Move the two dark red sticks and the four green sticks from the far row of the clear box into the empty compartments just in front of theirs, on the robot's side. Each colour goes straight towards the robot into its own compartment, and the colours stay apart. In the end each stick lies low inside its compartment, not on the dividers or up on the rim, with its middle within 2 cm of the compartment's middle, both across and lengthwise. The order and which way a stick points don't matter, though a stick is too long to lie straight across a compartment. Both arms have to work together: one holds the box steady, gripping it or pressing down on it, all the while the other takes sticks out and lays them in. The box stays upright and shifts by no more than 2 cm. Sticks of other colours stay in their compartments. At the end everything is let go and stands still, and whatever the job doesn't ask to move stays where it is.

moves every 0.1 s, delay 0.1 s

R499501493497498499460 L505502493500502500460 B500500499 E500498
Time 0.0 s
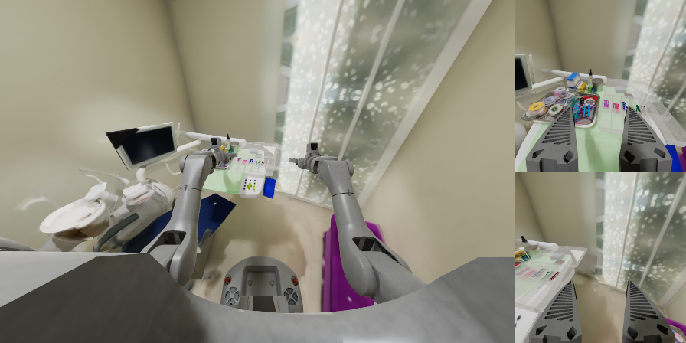C536 R563618439502546589600501497119e550593283 L450611444504543590600498497119e435592287 E500536

R499502485494495497460 L511503487500503500460
R497502477491492495462 L518507478499506501460
R498502472489490494487 L522510472499508501460
R499500480492493495495 L514509479499505500464
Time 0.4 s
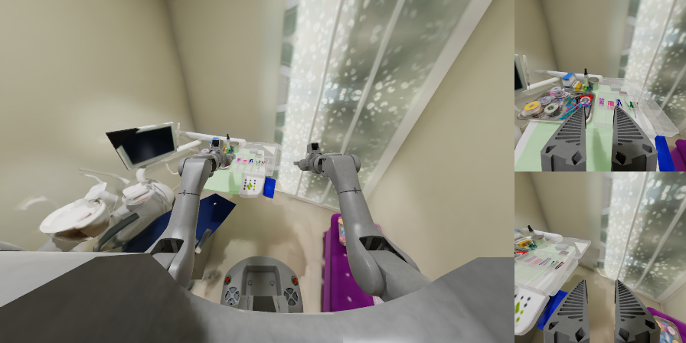C536 R561620432497555583600497506063e554593284 L455611438509542590600498491054e434593283 E500536

R501500480492493495500 L515509478499505500488
R497502473490491495500 L521508474499507500500
R502500480493493495500 L515509479499505501500
R502500479492493494500 L515509478499505501500
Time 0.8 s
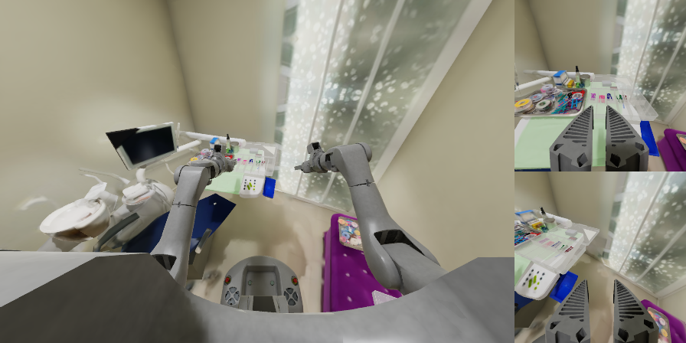C536 R560622422491565575598492518061e565591286 L462614429516543589599499483029e431596275 E500536

R501502473488492493500e589461519 L521508474499507501500
R509502473488493492500e580460519 L516508479499505500500
R515503463485492490500e581450520 L515508478499505500500
R518503457483490489500e577442521 L521508473499507500500
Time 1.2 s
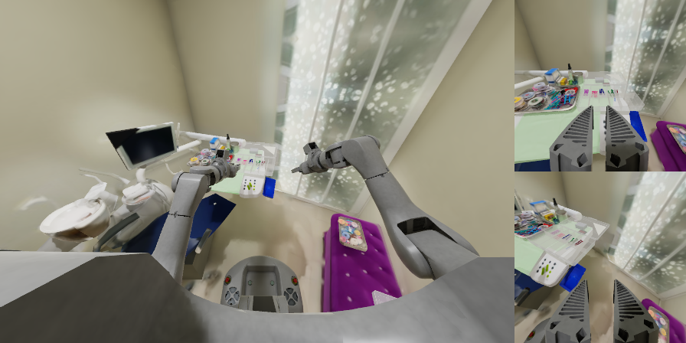C536 R554623417486571569595491529061e582585289 L468616421522544587597499476029e429598269 E500536

R522501465486493491500e560449516 L516508479499506501500
R526498467487493490500e550447516 L516509478499506501500
R522494473489492490500e538448516 L520508474499507501500
R515488490495495494500 L516507479499505500500
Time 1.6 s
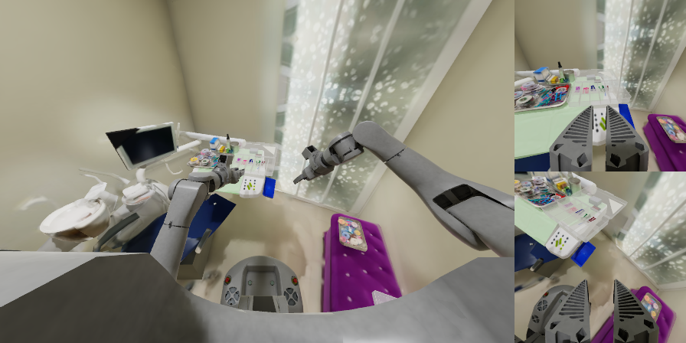C536 R555628400486586550589489544061e600569295 L475618412529545585595500468029e427598264 E500536

R509488491495495496500 L516507479499505500500
R501500474489492494500 L522507473499507500500
R504493486493494495500e511465512 L516506479500506500500
R505485493496494496500 L516506479500506501500
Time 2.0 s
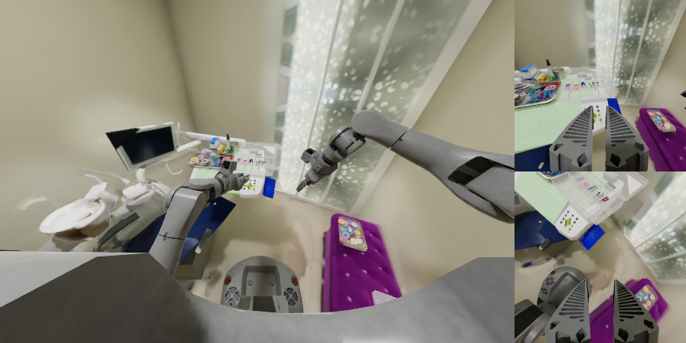C536 R556629390488592536583489555061e607556300 L482621403535546582592500460029e424599258 E500536

R501494481492492495500 L521507474499507501500
R501492487494494496500 L516506479499505500500
R500487491494494496500 L516506479500505500500
R498496478490491495500 L521506474500507500500
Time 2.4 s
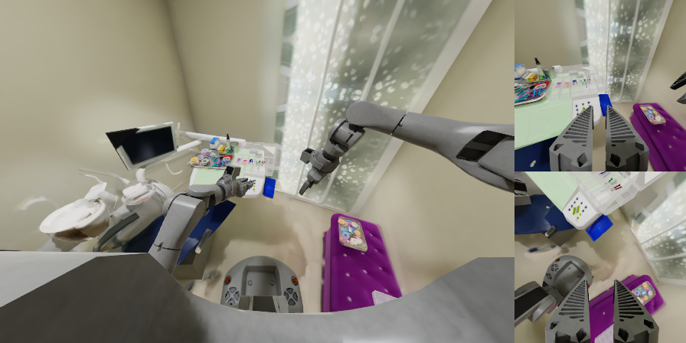C536 R557629381491597524576491564061e608544304 L488623395541546579589500454029e422598253 E500536

R497489491495493496500 L516506479499506501500
R498489495497494497500 L514505482499505501500
R499496487494494496500 L514505481500505500500
R499496488495495496500 L513506482500504500500
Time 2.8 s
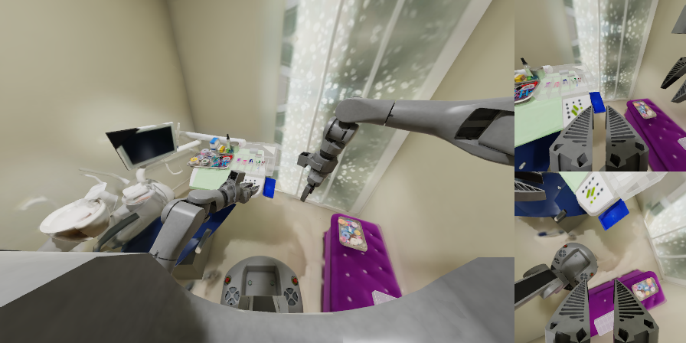C536 R556630372494599511569496572061e607534309 L494625387547547575585501447029e420598250 E500536

R498494494497495497500 L512505485499504500500
R499496496498497498500 L507502491
R500497498498498499500 L506502492
R500499495498498499500e497483504 L507503491500502500500
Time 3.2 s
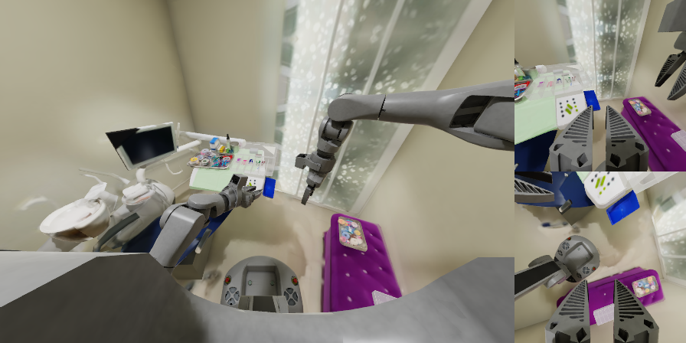C536 R555629369497600505564498576061e604528312 L498626383550547573583501444029e419597247 E500536

R501499495498498498500e497480504 L505502492
R496493501499498499500 L505501494500502500500
R497496499499498500500 L505501494
R501499497499498499500 L505501494500502501500
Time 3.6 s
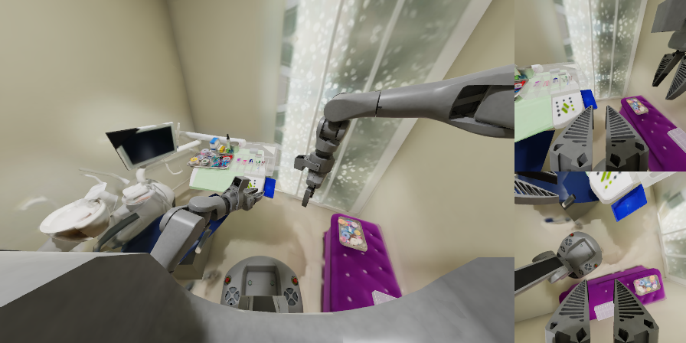C536 R555629366499600502562499578061e603523313 L500627380551547572581500442029e418597246 E500536

R501500496498498498500e495483503 L505501493
R501500498e495479503 L502501496
R496493507 L501502498
R497495504
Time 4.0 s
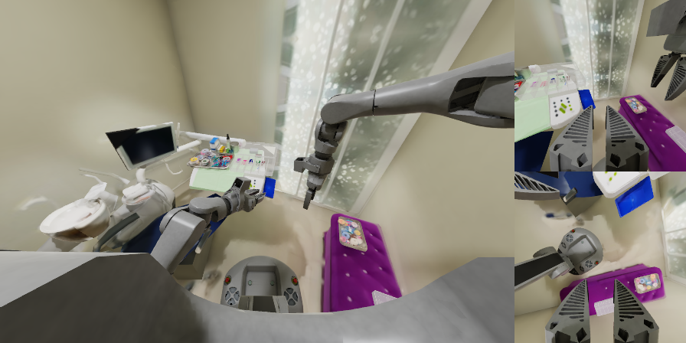C536 R556630364501600499561500580061e601519314 L501627378552547571580501441029e418597245 E500536

hold
hold
B505499504
B510499507
B515499510
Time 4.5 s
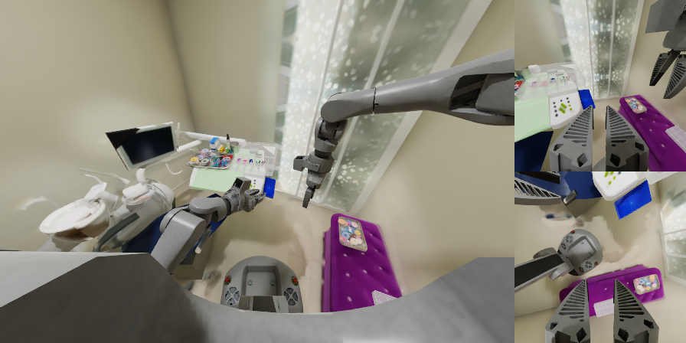C536 R555629365501600500561500580061e601518315 L502627378552548571580501441029e418597246 E500536

B518498510
B520498513
B521497513
B521497513
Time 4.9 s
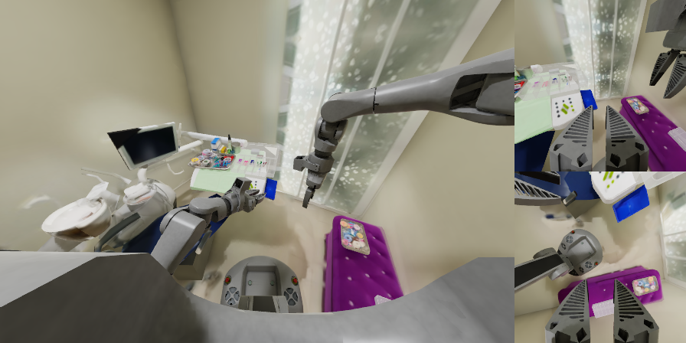C536 R555629367501600500560500580061e602518317 L501627380551548571581501441029e419597247 E500536

B521497513
B521497513
B521496513
B521496513
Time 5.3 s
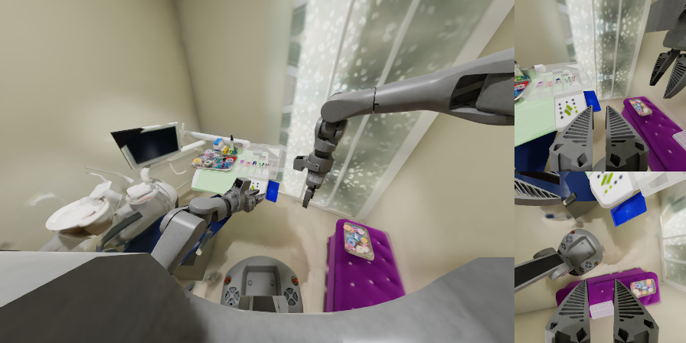C537 R559628362501600500560500580061e605517312 L505626375551548571581501441029e423595242 E500536

B521496513
B521496513
B522497513
B522497513
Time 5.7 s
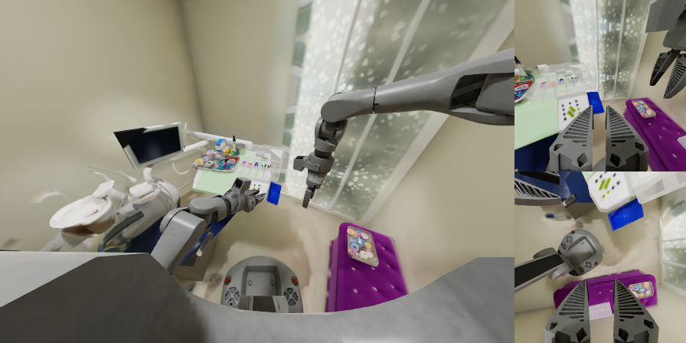C536 R557627365501600500559500581061e604516315 L503625377550548572582501442029e422595242 E500536

B522497513
B521497513
B521497513
B521496513
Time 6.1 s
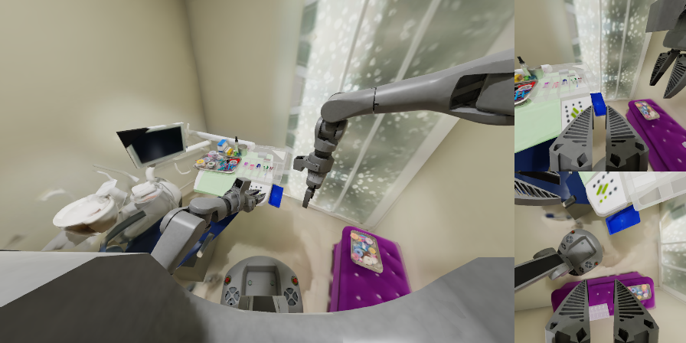C537 R558627364501600500560500580061e604516313 L504625377551548571581501441029e421595243 E500536

B521496513
B521496513
B521497513
B521497513
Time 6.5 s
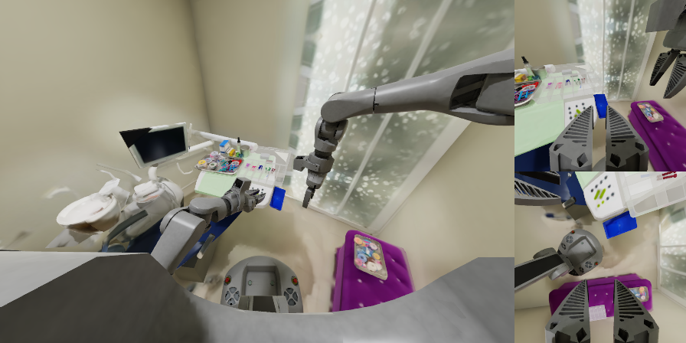C537 R559629362501600500560500580061e605518312 L505627375551548571581501441029e422597242 E500536

B521497513
B521497513
B521497513
B521497513
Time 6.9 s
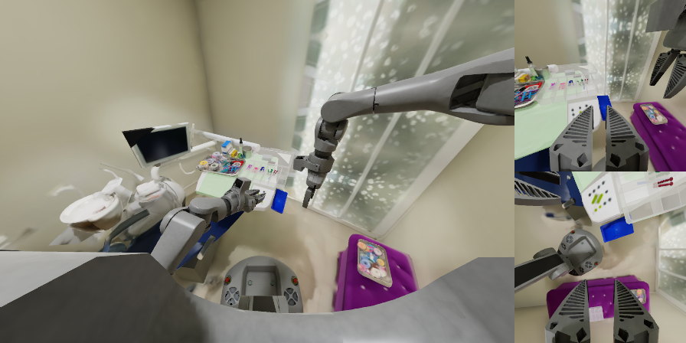C537 R558629362501600500560500580061e604518312 L504627375552548571581501441029e421596242 E500536

B521498513
B522498513
B522498513
B522498513
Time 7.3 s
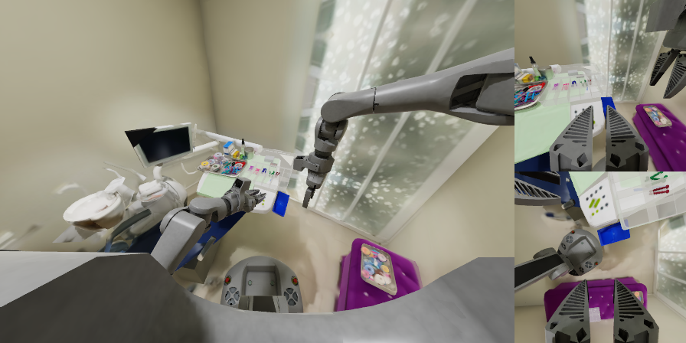C536 R558628364501600500560500580061e605517314 L505626377552548571581501441029e421595244 E500536

B522499513
B522499512
B521499512
B521499513
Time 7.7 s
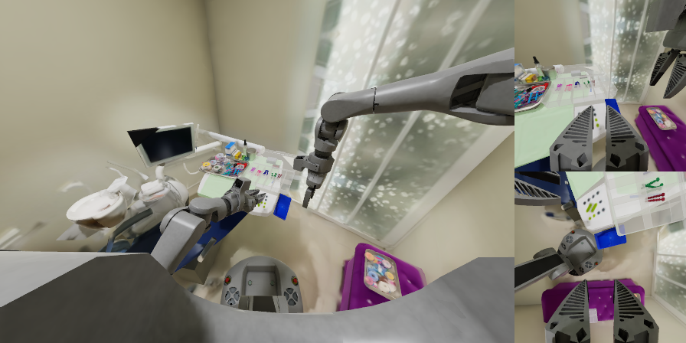C536 R553627362501600500560500580061e600516312 L500625375551548572581501441029e417595241 E500536

B521500513
B521500513
B522500513
B522499513
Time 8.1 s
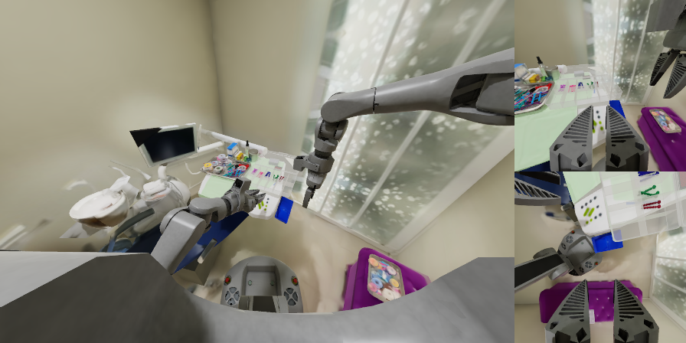C536 R557628364501600500561500580061e603517314 L503626378552548571580501441029e419596245 E500536

B522499513
B522499513
B522499513
B522499513
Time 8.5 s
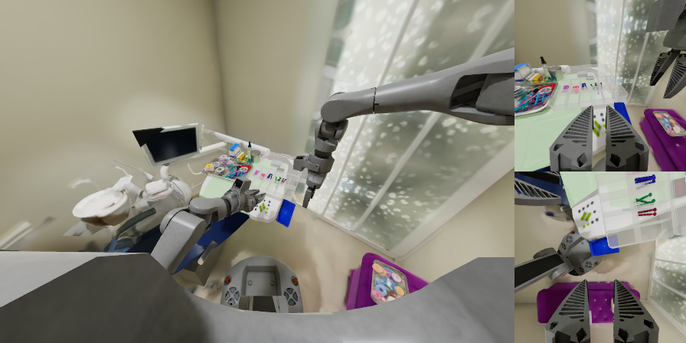C536 R558625364501600500560500580061e605514314 L505623377551548572581501441029e422593243 E500536

B522499513
B522499513
B522500513
B521500513
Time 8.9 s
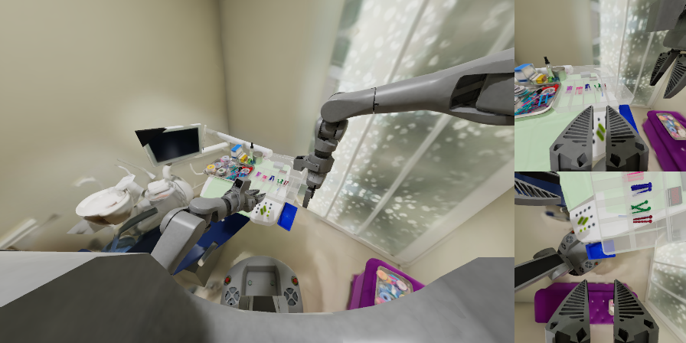C537 R558630367501600500561500580061e604519317 L505628380552548571580501441029e421598248 E500536

B521500513
B521499513
B522499513
B522499513
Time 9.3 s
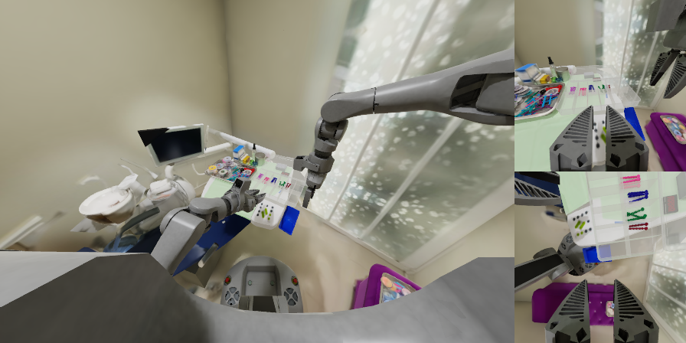C536 R559628364501600500560500580061e605517313 L505626377551548571581501441029e422596243 E500536

B522499513
B522499513
B522499513
B522499513
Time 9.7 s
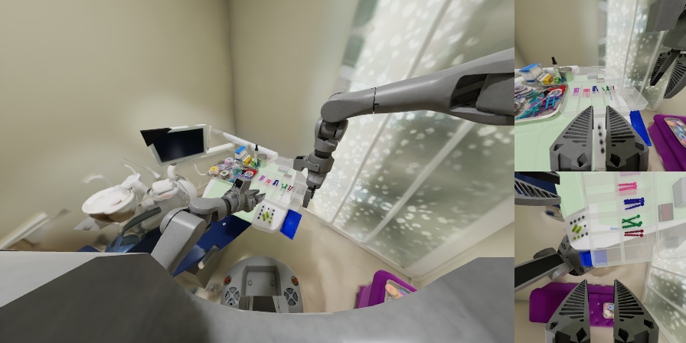C536 R559629365501600500559500580061e605518315 L505628377551548572581501442029e423597243 E500536

B522499513
B522499512
B522499513
B522499513
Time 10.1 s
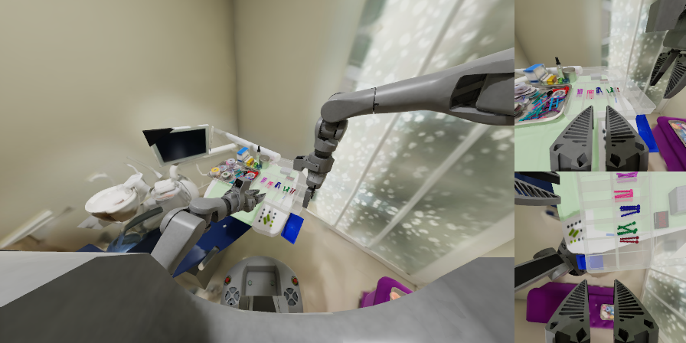C536 R557631364501600500560500580061e603520313 L503629377551548571581501441029e420599243 E500536

B522499513
B522499513
B522499513
B521499513
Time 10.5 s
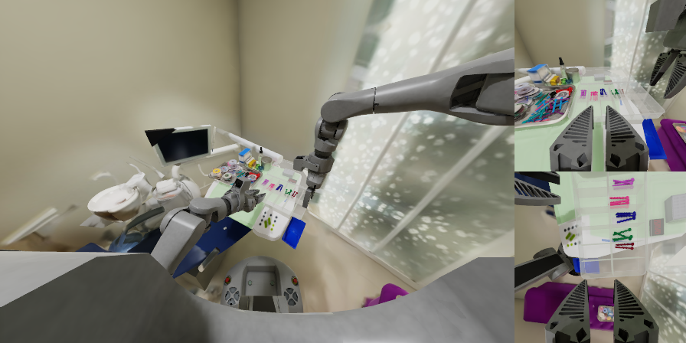C536 R558625367501600500560500580061e604514317 L504623379551548571581501441029e421593246 E500536

B521499513
B521499513
B522499513
B522499513
